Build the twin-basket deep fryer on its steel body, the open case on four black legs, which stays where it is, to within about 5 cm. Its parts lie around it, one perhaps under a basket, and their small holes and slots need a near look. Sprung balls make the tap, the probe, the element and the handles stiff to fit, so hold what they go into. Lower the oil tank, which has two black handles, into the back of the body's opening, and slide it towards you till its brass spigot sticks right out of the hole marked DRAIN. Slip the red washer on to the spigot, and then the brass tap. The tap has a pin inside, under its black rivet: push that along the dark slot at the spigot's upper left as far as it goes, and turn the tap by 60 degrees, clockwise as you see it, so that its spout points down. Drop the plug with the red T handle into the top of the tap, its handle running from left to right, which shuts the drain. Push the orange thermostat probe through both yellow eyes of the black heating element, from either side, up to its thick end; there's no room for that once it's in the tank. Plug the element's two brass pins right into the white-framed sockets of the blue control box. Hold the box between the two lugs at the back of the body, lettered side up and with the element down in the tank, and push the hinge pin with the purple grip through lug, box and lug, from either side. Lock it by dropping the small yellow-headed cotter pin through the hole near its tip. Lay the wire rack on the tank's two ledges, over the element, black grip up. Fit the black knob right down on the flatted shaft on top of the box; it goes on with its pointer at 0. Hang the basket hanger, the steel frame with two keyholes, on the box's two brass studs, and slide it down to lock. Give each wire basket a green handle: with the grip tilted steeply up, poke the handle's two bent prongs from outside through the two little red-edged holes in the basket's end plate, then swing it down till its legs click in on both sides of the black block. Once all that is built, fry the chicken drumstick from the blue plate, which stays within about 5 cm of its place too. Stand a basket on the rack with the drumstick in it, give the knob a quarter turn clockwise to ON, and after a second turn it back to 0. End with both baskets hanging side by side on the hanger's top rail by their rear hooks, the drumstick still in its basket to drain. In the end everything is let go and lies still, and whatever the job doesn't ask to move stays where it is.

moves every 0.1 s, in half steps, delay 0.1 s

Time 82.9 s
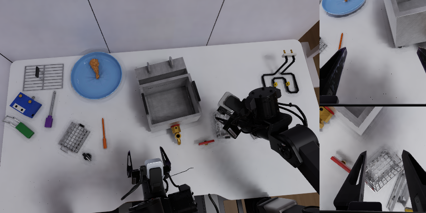C574 R547673290457583536551489585044 L482673266482548586598520510092

R492548453484442482500 L339494533468512502500
R490546452484440482500 L341496533469510502500
R490548452484440482500 L339492535469508504500
R490548452484440482500 L339492535469508506500
R491542459486450484500 L338494537469506506500
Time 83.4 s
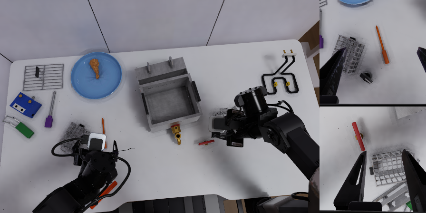C574 R546683279461592505497493600044 L447674274492573568595526483092

R492534467488460486500 L338494537467504506500
R493524477491474491500 L334494538467504508500
R496516485495484495500 L334498538465504510500
R497510492496492498500 L338500537465506510500
R499506494 L342500539465508508500
